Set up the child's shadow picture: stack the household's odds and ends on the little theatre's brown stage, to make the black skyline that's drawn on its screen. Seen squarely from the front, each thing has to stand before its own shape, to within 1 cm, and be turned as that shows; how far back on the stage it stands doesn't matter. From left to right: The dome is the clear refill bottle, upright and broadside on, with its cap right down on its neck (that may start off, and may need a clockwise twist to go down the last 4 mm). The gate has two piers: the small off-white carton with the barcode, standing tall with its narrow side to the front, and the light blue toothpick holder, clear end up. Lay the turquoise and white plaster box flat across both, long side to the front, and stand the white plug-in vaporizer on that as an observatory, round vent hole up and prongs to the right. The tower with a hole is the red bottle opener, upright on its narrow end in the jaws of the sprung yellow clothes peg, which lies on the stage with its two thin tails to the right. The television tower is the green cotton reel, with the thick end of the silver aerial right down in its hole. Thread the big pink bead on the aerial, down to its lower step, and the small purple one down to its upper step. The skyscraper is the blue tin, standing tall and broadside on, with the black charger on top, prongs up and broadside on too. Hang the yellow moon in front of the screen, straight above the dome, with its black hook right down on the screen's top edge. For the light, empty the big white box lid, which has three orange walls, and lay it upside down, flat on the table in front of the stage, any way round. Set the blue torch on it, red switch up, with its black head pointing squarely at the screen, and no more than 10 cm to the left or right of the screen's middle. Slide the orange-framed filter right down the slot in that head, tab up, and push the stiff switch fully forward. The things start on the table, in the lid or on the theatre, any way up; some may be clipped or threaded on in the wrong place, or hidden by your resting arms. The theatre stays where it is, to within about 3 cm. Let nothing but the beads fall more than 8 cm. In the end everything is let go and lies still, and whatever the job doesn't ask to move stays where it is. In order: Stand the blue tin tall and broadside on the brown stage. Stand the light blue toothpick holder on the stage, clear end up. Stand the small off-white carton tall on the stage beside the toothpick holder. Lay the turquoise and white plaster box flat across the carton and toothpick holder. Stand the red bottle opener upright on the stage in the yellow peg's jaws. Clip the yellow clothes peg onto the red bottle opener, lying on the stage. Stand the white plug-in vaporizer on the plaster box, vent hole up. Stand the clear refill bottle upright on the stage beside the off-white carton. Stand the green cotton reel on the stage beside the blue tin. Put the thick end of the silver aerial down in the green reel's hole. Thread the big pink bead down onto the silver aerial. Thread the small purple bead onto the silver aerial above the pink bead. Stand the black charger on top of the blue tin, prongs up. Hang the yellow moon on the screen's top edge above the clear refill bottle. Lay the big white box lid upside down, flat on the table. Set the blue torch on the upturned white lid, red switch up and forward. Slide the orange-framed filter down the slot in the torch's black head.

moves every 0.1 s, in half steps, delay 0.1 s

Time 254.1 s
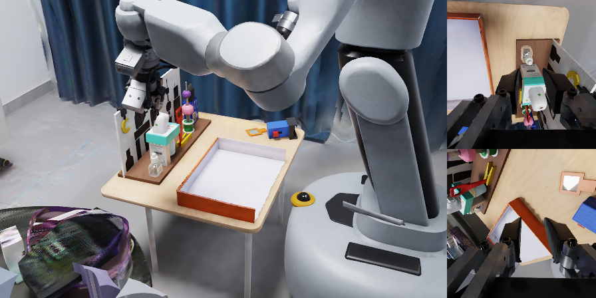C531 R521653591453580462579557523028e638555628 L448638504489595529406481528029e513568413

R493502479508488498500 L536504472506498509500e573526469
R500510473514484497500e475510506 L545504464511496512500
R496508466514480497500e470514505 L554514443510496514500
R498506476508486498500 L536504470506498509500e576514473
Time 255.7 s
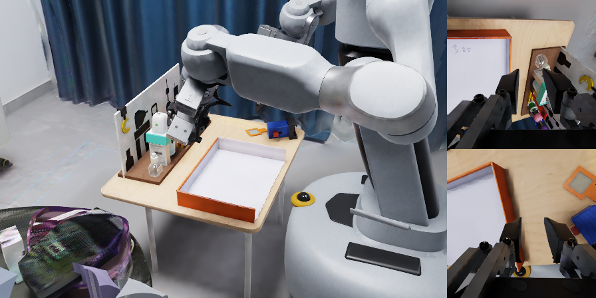C531 R521665569467594495553523581028e621574620 L467641486472588539410462520029e557576398

R496526441527482510500
R500530449523486509500 Le511512510
R498524459516490506500 Le514514513
R500524473513492503500
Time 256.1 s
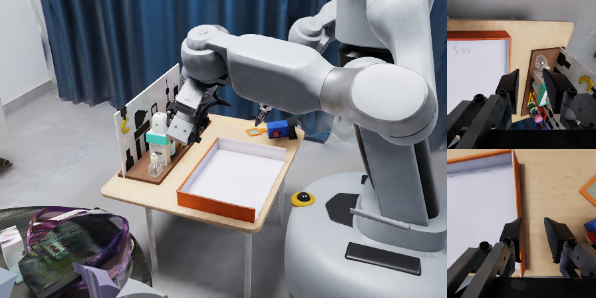C531 R520669560460591508542510590028e617582611 L467641486472588539410462520029e558577399

R496524483512494505500
R494520485509496504500
R497518486507496502500
R493514489507496504500
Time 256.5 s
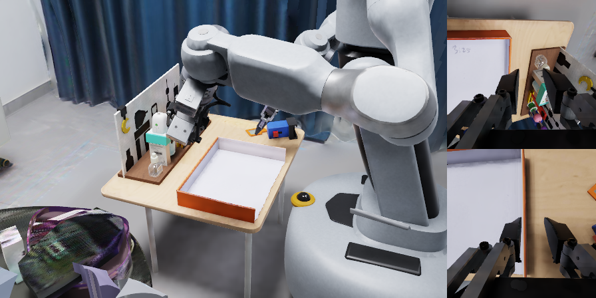C531 R519673556457589514539504592028e615585607 L467641486472588539410462520029e558578400

R494512491507496502500 Le508508508
R493512489507496502500 Le509510510
R492512492507496504500e499512480
R496510493e502508485
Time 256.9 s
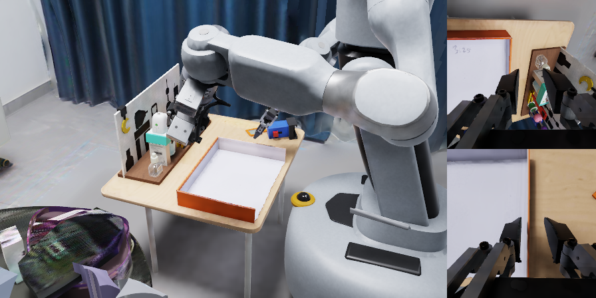C531 R518675555454587518536500593028e614587605 L467641486472588539410462520029e559579401

R502506493
hold
R497500497
R497500497
R497500497
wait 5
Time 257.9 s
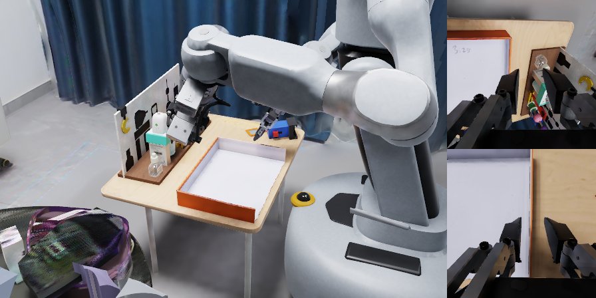C531 R518676554454587518536500593028e614588603 L467641486472588539410462520029e559579401

R488522503
R479542505500502500500
R478544510
R485530508
R488522509
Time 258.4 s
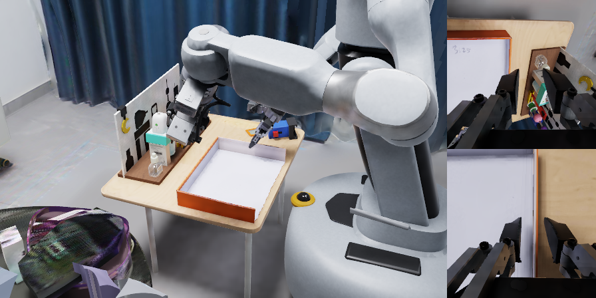C531 R515683554454587518536500593028e611589600 L467641486472588539410462520029e559579401

R487520507
R487518507
R491516506
R495510503
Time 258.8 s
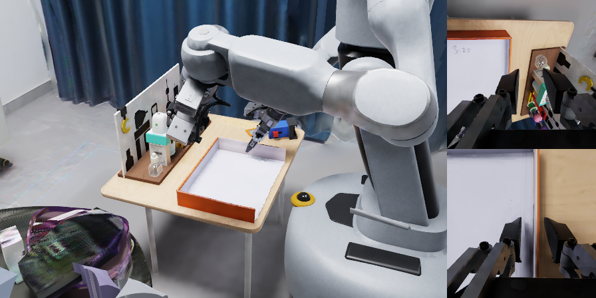C531 R513687555454587518536500593028e609590599 L467641486472588539410462520029e559579401

R495508503
R490510502
R493510504
R495508503
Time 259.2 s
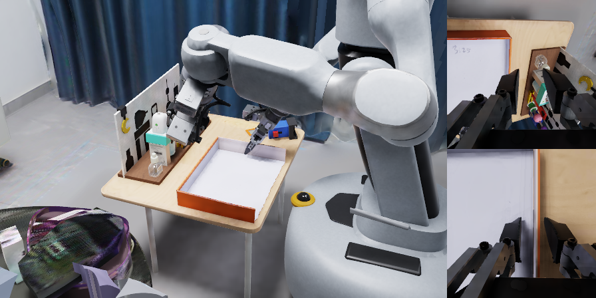C531 R512690556454587518536500593028e608591599 L467641486472588539410462520029e559579401

R495508503
R494504501500502500471
R498500500500502500471e504504493
R498498500500500500483
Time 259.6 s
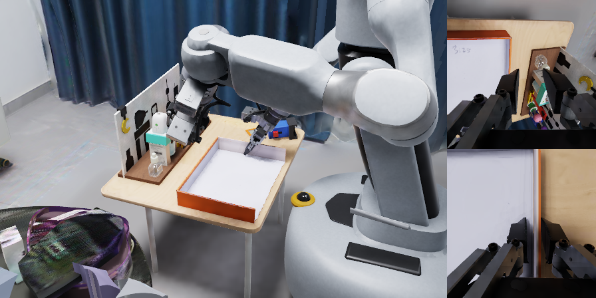C531 R511691556454587519537500593010e608591598 L467641486472588539410462520029e559579401

hold
hold
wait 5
R500482500496502501498
R500464500495502503498
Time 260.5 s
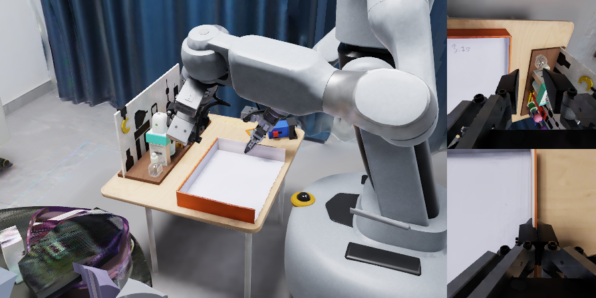C531 R511690556454587518537500593002e609591598 L467641486472588539410462520029e559579401

R496460499482506509498
R494468493468510512498
R494472500467510515498
R493474496467510515498
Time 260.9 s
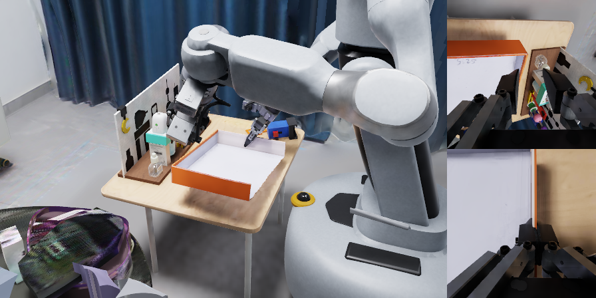C531 R510683554449586505540519590002e614587603 L467641486472588539410462520029e559579401

R495478495466510513498
R493480496467512515498e543484508
R491482498468512514498e542486502
R497486497468510512498
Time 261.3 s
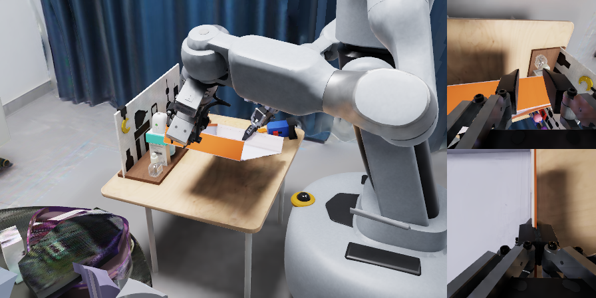C531 R508679551439579488543545578002e622583607 L467641486472588539410462520029e559579401

R494486501468510512498
R494490501466512513498
R496492501472510511498 L528504512504504507493
R499496504479508507498 L553510524510508514493
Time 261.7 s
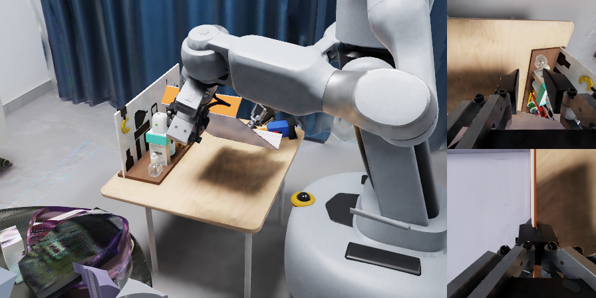C531 R506675548431567474542568560002e628581607 L467641486471587539410461520029e561578401

R496494501479508507498 L574514531512512514495
R497498503487504505498 L541506517506506509500
R499500502485506506498 L541506517507508511500
R495492495475508508498 L549506525511512520500
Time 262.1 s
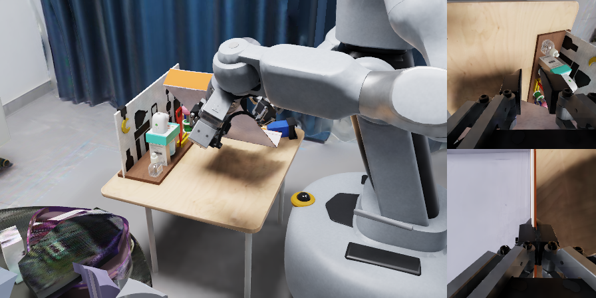C531 R505673548426559468540577549002e630581607 L478643491465581547416451523023e574576399

R497496497479506507498 L562514524510512514500
R495496497479508507498e511510477 L560510524512512516500
R494490493472510511498e511514470 L561510528516516521500e570470499
R497496495479506507498 L554516517509512512500e550480504
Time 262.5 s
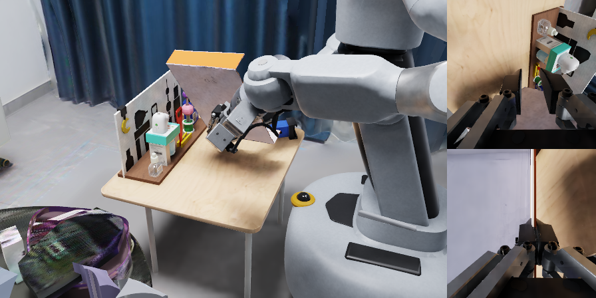C531 R503670546420547462536588531002e632582604 L488644496459571558427436526023e586570398

R498500499481506505498 L551516514510510514500
R490488494472510511498 L556510525514514523500
R495496495479508507498 L553520516509510510500
R499502496481506505498 L549516515509510512500
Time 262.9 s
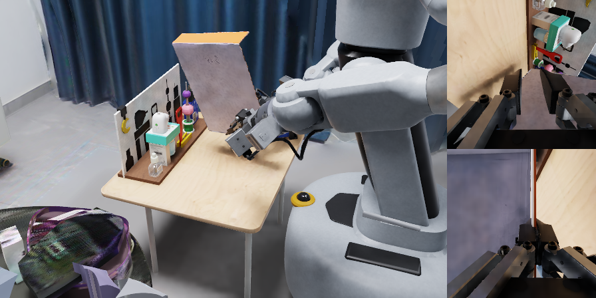C531 R502667544415534459531594514002e632584599 L499646501456560567439425526023e596566398

R490486492472508511498 L554510526514514523500
R492494494481506507498 L553520516509510510500
R490496494481506507498 L547520515509510510500
R485482491472510511498 L552510526514514521500
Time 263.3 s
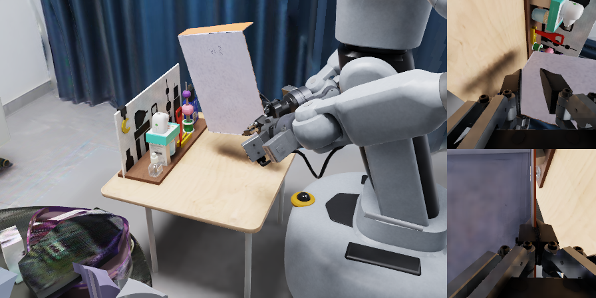C531 R501665542412522458526597497002e631587595 L508647505455548575451416525023e600564399

R489492490479508507498 L550520518509510510500
R495502497494502501498 L548520519509510510500
R497502505 L550512529511512518500
R497498503 L554522528510512514500
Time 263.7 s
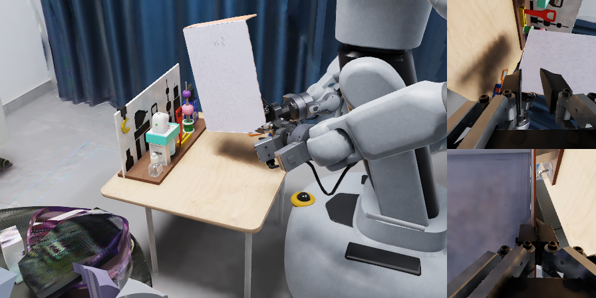C531 R500663540410514459521597485002e630589591 L517648511456536583465409521023e600565400

R497500503e502502493 L535518526507508511500
R497500503e502502491 L521516526504506509500
L518510524506506507500
L515510519503504505500
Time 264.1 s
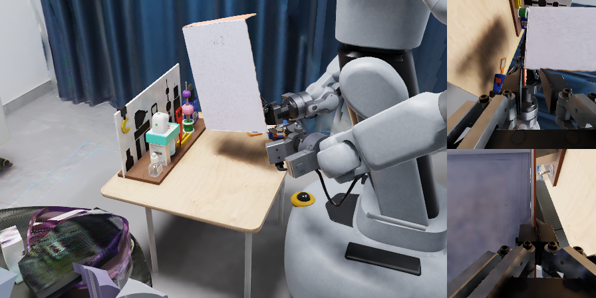C531 R499663541410514459521597485002e630589591 L525650516459527587474405518023e600568403

L512510516503502503500e506512515
L510506514503502503500
L507506511
L507504511503502503500
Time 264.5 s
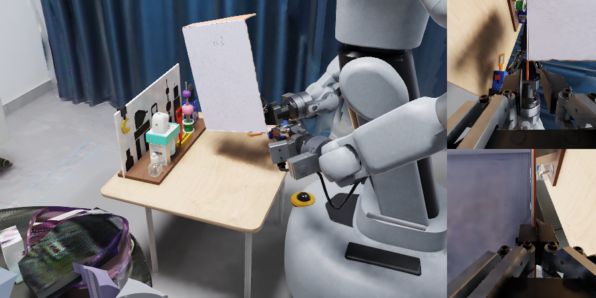C531 R499663541410514459521597485002e630589590 L527652519460525588477404517023e600571405

L510504514503504503500
L509508510
L503502505
hold
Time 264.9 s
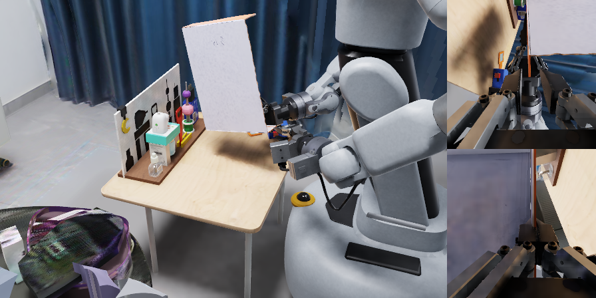C531 R499663541410514459521597485002e630589590 L528652522461523589479403516023e600572406

hold
hold
L493506520502500501500
L487510538
L487510540502498500500
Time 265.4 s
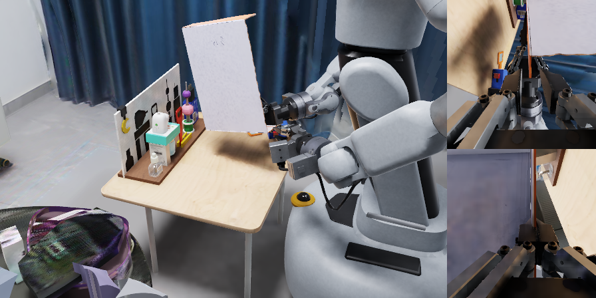C531 R499663541410514459521597485002e630589590 L527653524461522589480403515023e600574408

L494508524
L497508519
L492508518
L492506518
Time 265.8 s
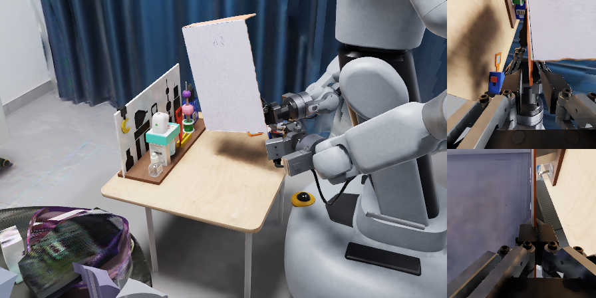C531 R499663541410514459521597485002e630589590 L526654529461522589479403514023e599577412

L496506516
L498504509
L498502509
L497504511
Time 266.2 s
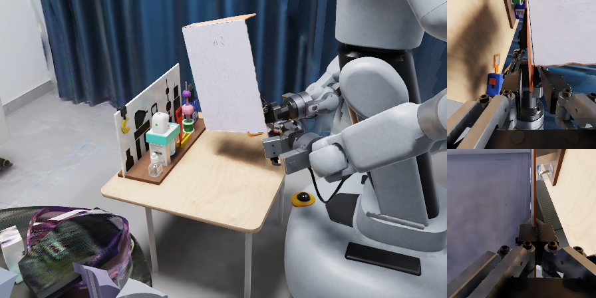C531 R499663541410514459521597485002e630589590 L524655532460522589479403514023e598579414

L497504511
L498504507
L500504506
L501502504500500498477
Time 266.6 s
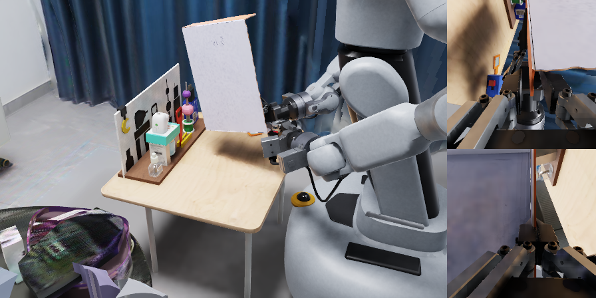C531 R499663541410514459521597485002e630589590 L524656534460522589480403514023e598580415

L500502502500500498477
L500500502500500500487
hold
hold
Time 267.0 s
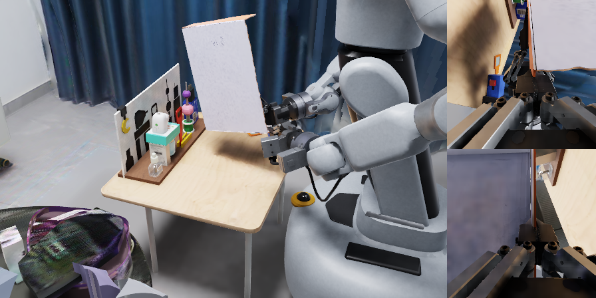C531 R499663541410514459522597485002e630589590 L524656534461522589479403515002e598581415

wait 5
R500500500500500500518
R500500500500500500518
R500500500500500500514
hold
hold
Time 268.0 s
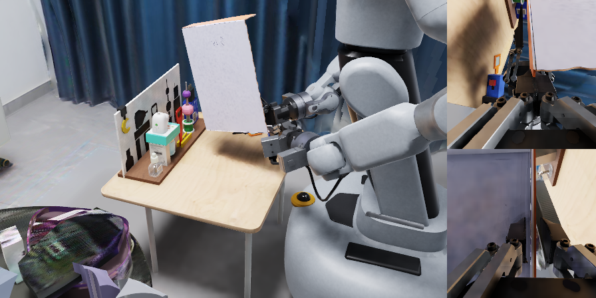C531 R499663541410514459521597485019e630589590 L524656535461522589479403515002e598581415

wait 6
R516498508
R534496514
R556498527
R565494531
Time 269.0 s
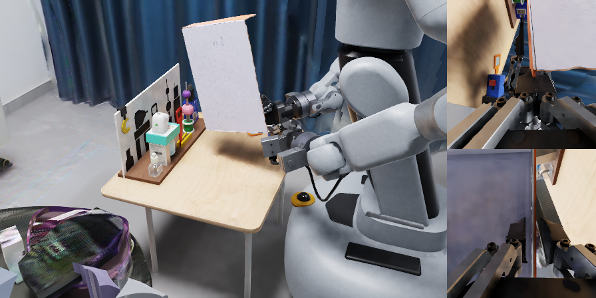C531 R504662542410513459521597485019e633588592 L524656535461522589479403515002e598581415

R556494527
R540484537501502498500 L488506484492500508499
R532472552503504495500 L478514470483502515499
R529470557505504495500 L475516465481502515499
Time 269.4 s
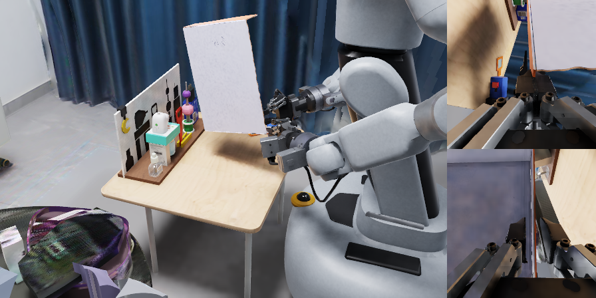C531 R514660550409515460522596485019e641581597 L522657533460524588483403519002e597580414

R518464555505502495500 L481514472481500515499
R510460557505502495500 L483514473480500517499
R505458561505504497500e531460525 L485510475481502515499
R504462559505504495500e530460521 L482510476481502515499
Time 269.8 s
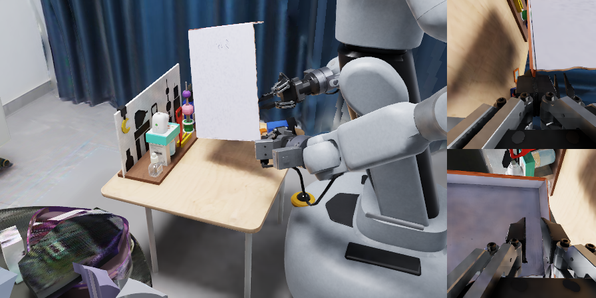C531 R517653562409520463526596487019e647572605 L518661526458532585495406533002e596579411

R503464563504506493500 L482510478480502517499
R500464564507504494500 L486510479482502517499
R501470562506504492500 L486510479481500515499
R502476567506504492500 L484512479479500516499
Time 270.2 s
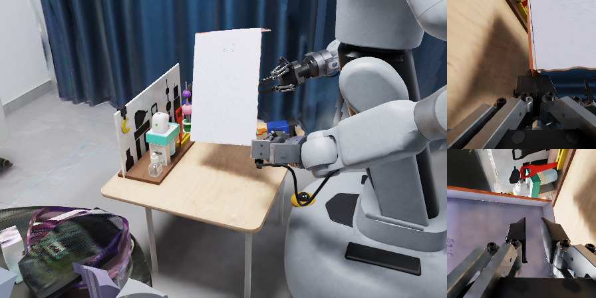C531 R518646574409525468530595489019e651564610 L514663521454539580507412547002e595577409

R502478567507504494500 L487508481482502517499
R501484570506504492500 L487508481481502515499
R501488570506504492500 L489510480481502515499
R503488569506504492500e506472517 L490508484482502517499
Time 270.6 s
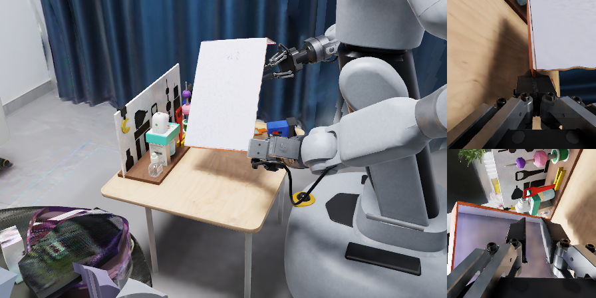C531 R518642589409531472535593491019e652556617 L510666517450545574517421559002e595576408

R503494569504504493500e505476513 L491512482481500515499e509498502
R502496574505506495500 L491510482481502515499
R502502576506504492500 L487510483481500515499
R504504573506502492500 L487510481481500515499
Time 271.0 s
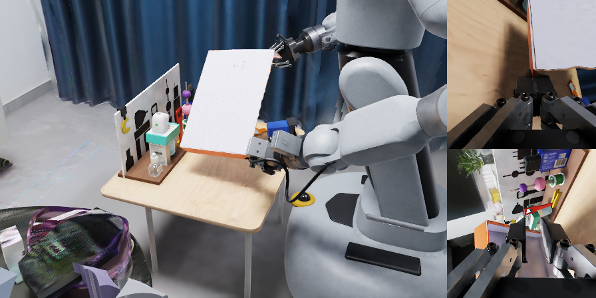C531 R518640603410536476538592492019e652551620 L507668512445549568527434570002e596576407

R503504578507504494500 L490510484481502515499
R502504576505504495500 L488510484482502517499
R501504545 L484514479478502520499
R499502519 L483520473472502521499
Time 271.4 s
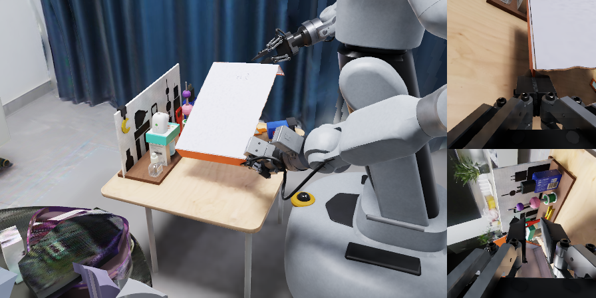C531 R518641616411540479542591494019e651548624 L504671508439551561536449578002e595576408

L481522472471502524499
L479522472473502523499
L481528472474500521499
L483528473476500518499
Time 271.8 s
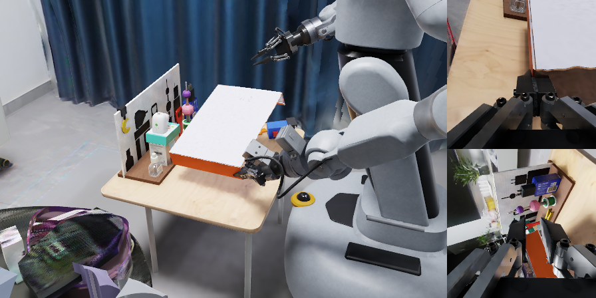C531 R518641617411540479542591494019e651548624 L499675501431551551544474586002e594578409

L491522482483502513499
L493520487488502509499
L494520491490500509499
L498518492492500508499
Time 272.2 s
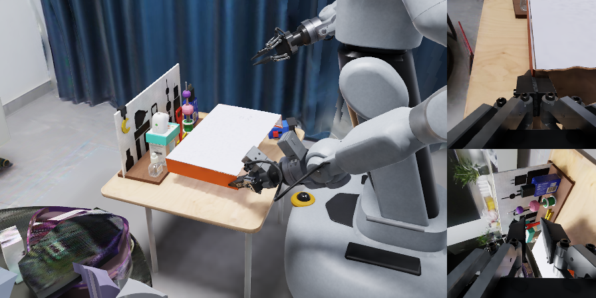C531 R518641617411540479542591494019e650548624 L496679497427550545547490588002e593580411

L500516494493500506499
L498514492493500504499
L497512497493500506499
L497512497493500506499
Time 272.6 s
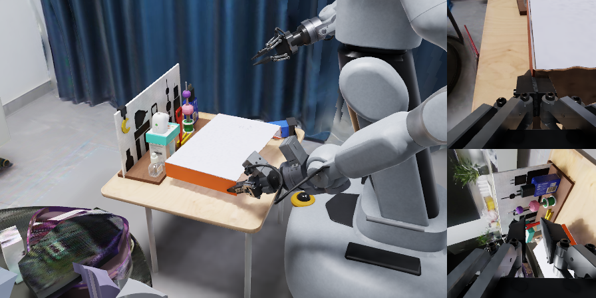C531 R518641617411540479542591494019e650548624 L495682496424549543548497588002e593582413

L500512498495500503499
L500506498
hold
hold
